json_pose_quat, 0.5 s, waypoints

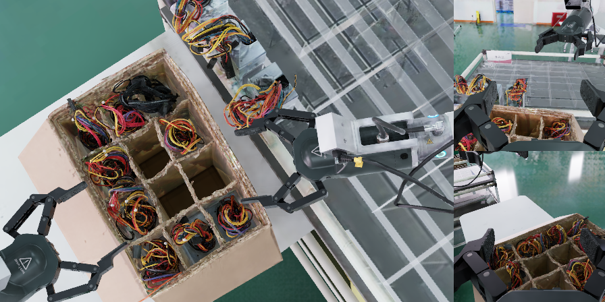R 358 -136 502, 31 92 -24, 94 -33 -7, 96. L 369 51 541, 19 -98 -11, -98 -19 5, 96. Camera 233 -63 1305, 19 -9 -98, -42 -91 0
{"right": {"position": [0.358, -0.136, 0.502], "rotation": [0.378, -0.655, -0.436, -0.488], "gripper": 0.096}, "left": {"position": [0.369, 0.051, 0.541], "rotation": [0.437, 0.587, -0.461, 0.502], "gripper": 0.096}}

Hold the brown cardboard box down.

{"right": {"position": [0.372, -0.249, 0.477], "rotation": [0.201, -0.756, -0.510, -0.357]}}
